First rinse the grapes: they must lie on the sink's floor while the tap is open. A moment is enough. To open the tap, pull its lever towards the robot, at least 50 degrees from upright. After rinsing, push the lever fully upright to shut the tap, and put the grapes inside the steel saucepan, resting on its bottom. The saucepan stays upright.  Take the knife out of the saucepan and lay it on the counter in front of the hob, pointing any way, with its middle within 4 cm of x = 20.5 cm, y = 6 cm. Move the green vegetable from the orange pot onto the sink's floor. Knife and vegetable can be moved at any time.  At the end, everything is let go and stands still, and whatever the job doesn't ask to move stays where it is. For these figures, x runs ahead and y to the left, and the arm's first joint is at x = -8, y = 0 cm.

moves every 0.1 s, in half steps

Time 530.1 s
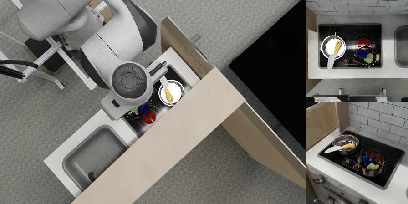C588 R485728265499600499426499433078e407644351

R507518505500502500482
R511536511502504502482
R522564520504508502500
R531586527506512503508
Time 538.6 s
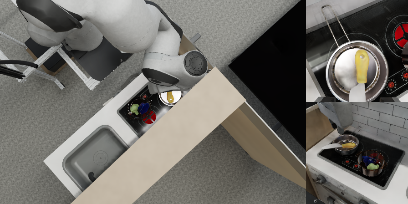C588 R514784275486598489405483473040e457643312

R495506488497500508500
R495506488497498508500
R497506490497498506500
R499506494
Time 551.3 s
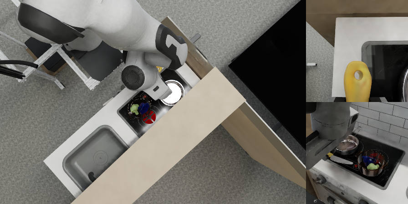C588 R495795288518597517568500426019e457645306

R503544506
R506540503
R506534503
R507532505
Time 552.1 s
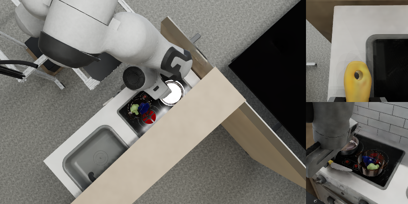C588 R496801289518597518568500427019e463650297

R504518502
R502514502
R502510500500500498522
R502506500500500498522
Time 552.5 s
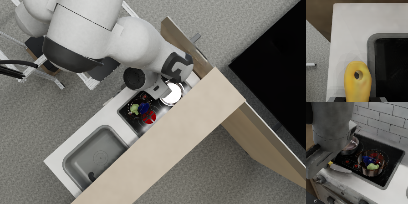C588 R496803289519597518568501427028e464652295

R502506498500500498521
R502504498
R502504500
hold
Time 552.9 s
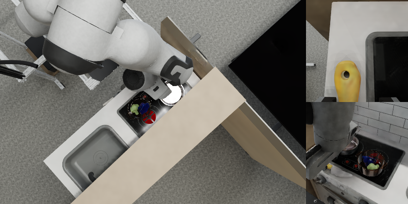C588 R496803288519597518568500427038e464652294

R502502504
hold
hold
hold
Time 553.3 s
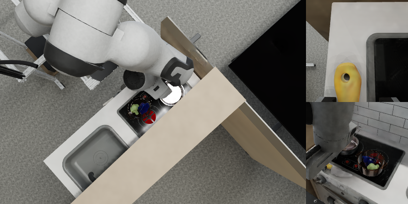C588 R496804289519596518568500427038e464653293

hold
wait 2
R497478494
R497456488
R489426473
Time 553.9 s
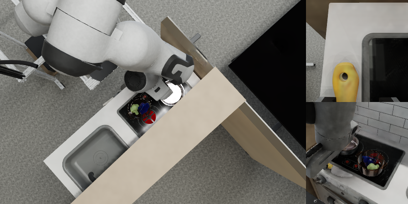C588 R497802287519597518568500427038e462651295

R480400464500498498500
R463408451501492490500
R448426439500488484500
R439448436502486482500
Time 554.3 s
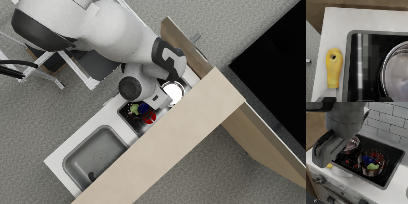C588 R495792277523596516571495430038e453644303

R439470430504480478500
R443482429506476475500
R449488427506476475500
R457488428506478477500
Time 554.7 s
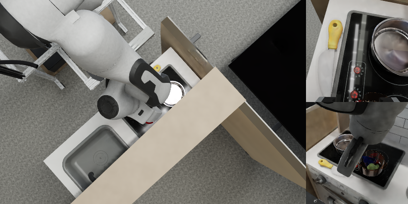C588 R486790265531593517576486436038e447643302

R465490435506480479500
R473492448506482483500
R480496460507486487500
R485500473509488489500
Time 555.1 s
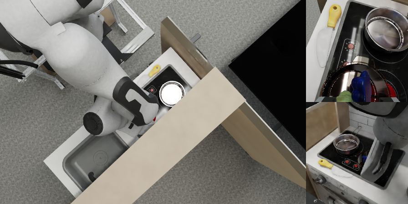C588 R482788255537591519579480441038e444643299

R488502481509488491500
R489502487509490491500
R489502489507490493500
R491502491507492493500
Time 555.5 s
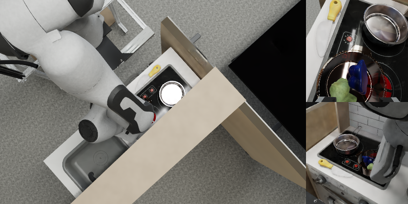C588 R480788251539590520580477444038e443644297

R491500493507492493500
R491500493509492493500
R491500495509492493500
R492500499510492495500
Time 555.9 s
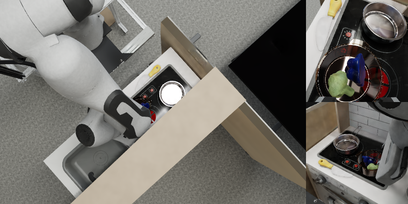C588 R479788249541589520580476445038e442644295

R494500505508494497500
R497500508508494497500
R499500512508494497500
R499500512508494497500
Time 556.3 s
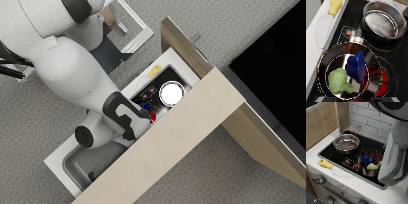C588 R479788248541589521580475446038e442645295

R499500512508496497500
R499500508508496499500
R499498506
hold
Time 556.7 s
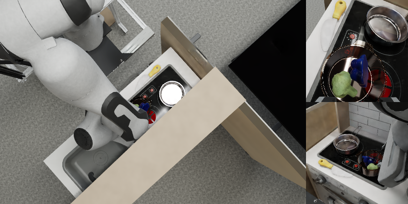C588 R478788249542587525582476447038e441645294

hold
R504500502
R504500502
hold
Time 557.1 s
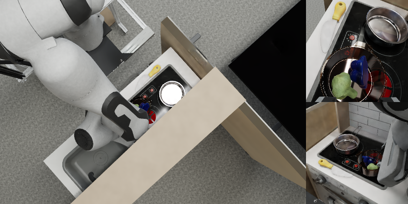C588 R479788250542587525581477447038e441645294

hold
hold
hold
hold
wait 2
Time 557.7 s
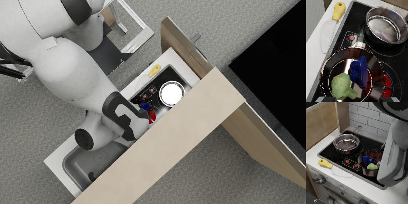C588 R479788250541587525581477446038e442645295

R502502504498500500489
R505504510500502498489
R507506513
R508508519500504498506
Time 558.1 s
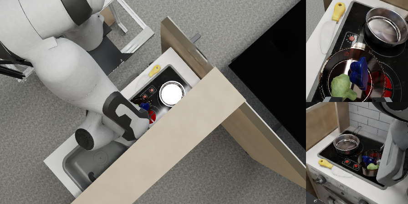C588 R479789250542587526581477446027e442645294

R510508523
R511508525500504498500
R508508523
R506508523
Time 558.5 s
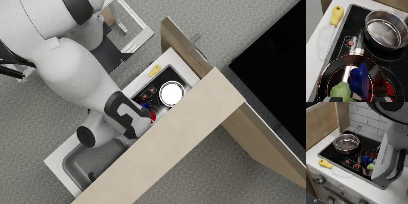C588 R481789252543587527580478444027e442645294

R504510524498502498500
R504512524
R502512524498502498500
R502512524498502498500
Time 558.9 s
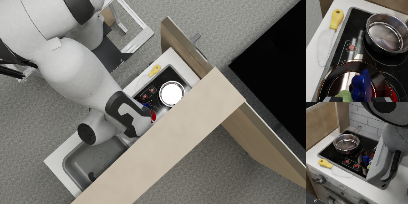C588 R481790255544586527579478443027e443645294

R502512520
R504510520498502498500
R506510521498504498500
R508510523
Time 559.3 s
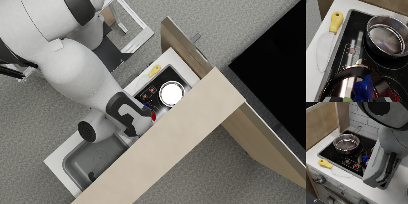C588 R482791257545585528578478441027e443645294

R506508521498504498500
R506508521
R506508521500504498500
R508510521
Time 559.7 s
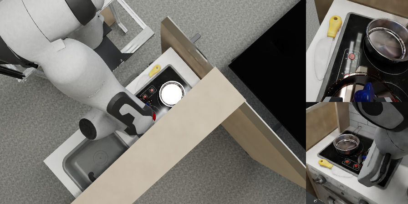C588 R484792259546584528577478439027e444646293

R510512519500504498500
R512514517
R510514515
R509514507
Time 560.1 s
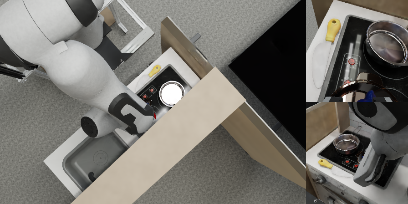C588 R485793261547583529575479438027e445646292

R508516497
R509516493
R513518491
R515520490
